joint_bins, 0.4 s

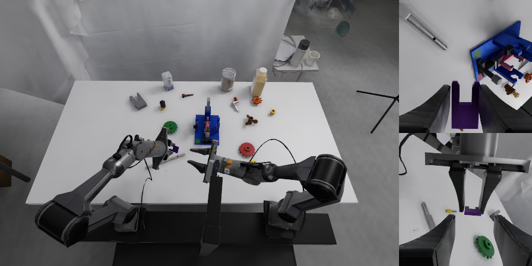R joints 71 88 -23 -13 -51 -32, 178 48 189, 38 91 -16, 75 -21 62, 39. L joints -28 62 -37 -19 33 -82, 231 137 155, 45 -41 -79, 78 -26 57, 25. Camera -173 38 927, 52 -2 -85, -1 -100 2

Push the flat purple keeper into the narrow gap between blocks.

128 128 128 126 127 127 96 121 116 138 123 122 122 0
